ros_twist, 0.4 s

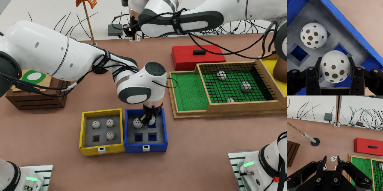R 564 -14 331, 40 4 -92, 13 -99 1, 45. L 237 -51 89, 0 2 -100, 68 -73 -1, 49. Camera -195 7 869, 60 -4 -80, -7 -100 0

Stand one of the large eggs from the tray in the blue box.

right_twist: {linear: {x: 0.000, y: 0.000, z: 0.000}, angular: {x: 0.00, y: 0.00, z: 0.00}}
right_gripper: {position: 0.045}
left_twist: {linear: {x: 0.000, y: 0.000, z: -0.009}, angular: {x: 0.00, y: 0.00, z: 0.00}}
left_gripper: {position: 0.048}
